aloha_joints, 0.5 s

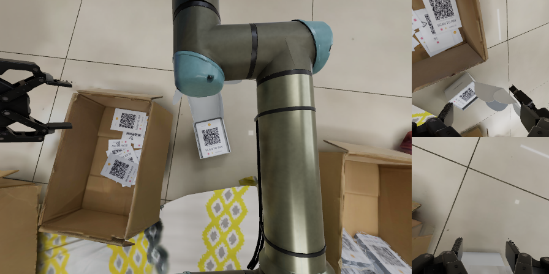R joints 93 -41 35 -86 -89 -189, 811 -27 226, 3 1 -100, 23 -97 -1, 60. L joints 95 -73 73 -102 -127 118, 658 245 385, 22 -58 -78, 85 -28 45, 87. Camera 548 -55 711, 14 1 -99, 2 -100 -1
[1.661, -1.270, 1.282, -1.789, -2.218, 2.054, 1.00, 1.626, -0.707, 0.608, -1.505, -1.557, -3.307, 0.69]

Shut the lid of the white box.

[1.661, -1.270, 1.282, -1.789, -2.218, 2.054, 1.00, 1.623, -0.765, 0.755, -1.570, -1.563, -3.309, 0.68]
